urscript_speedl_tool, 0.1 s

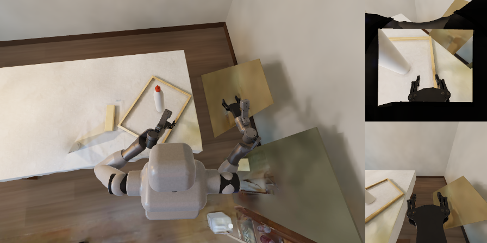R 334 1015 474, -25 26 93, 97 -2 26, 72. L -17 1160 387, 36 66 66, 89 -3 -46, 53. Camera 1218, 5 95 31, 100 -6 0

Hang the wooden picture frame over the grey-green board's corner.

speedl(in_tool([0.000, 0.000, 0.000, 0.00, 0.00, 0.00]), a=5) # right
rq_move(0) # right
speedl(in_tool([0.002, 0.036, 0.008, -0.01, 0.00, 0.03]), a=5) # left
rq_move(71) # left
